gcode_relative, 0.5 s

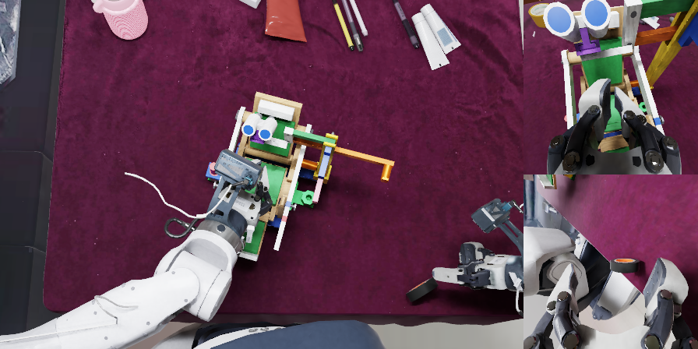R 260 -297 113, 16 75 -64, 39 -64 -66, 87. L 406 27 190, 82 -41 -39, -43 -90 3, 3. Camera 118 21 1326, 24 0 -97, 2 -100 0

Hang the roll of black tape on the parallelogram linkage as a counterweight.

T1 G91 G1 X-32.3 Y-5.3 Z-39.8 A-9.8 B-5.4 C1.7 S88.2
T2 G91 G1 X-1.1 Y0.2 Z0.2 A0.0 B-0.1 C0.1 S1.2
